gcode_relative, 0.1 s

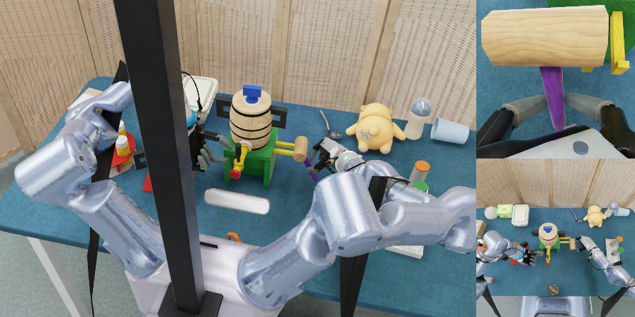R 453 -148 111, -13 63 -77, 99 12 -8, 15, tips 3 79 130, 5 119 136, -7 87 84, -25 86 81, -44 91 80. L 381 61 180, 14 -95 -26, -3 26 -96, 38, tips 0 64 137, 1 124 144, 11 83 87, 29 84 82, 48 90 80. Camera -438 -171 1050, 67 17 -72, 24 -97 0

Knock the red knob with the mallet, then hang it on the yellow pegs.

T1 G91 G1 X6.5 Y0.3 Z-1.7 A-0.9 B0.0 C-0.2 S0.0
T2 G91 G1 X0.0 Y0.0 Z0.0 A0.0 B0.0 C0.0 S44.8
